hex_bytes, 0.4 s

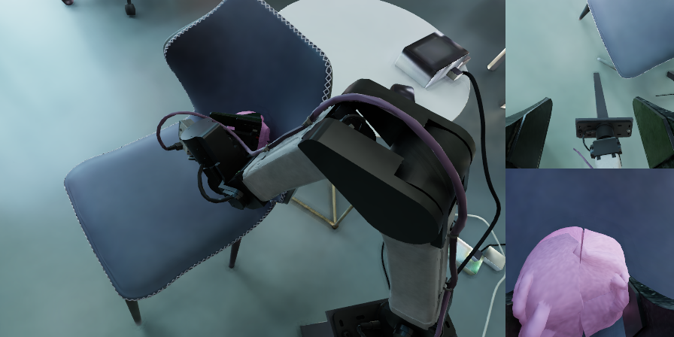R 38 534 399, 8 40 91, 10 -91 40, 64. L -378 263 182, -8 89 45, 98 -1 18, 87. Camera 1162, 7 87 49, 100 -8 0

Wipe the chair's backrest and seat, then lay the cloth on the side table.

71275363F7946317F255A800800800800800800000
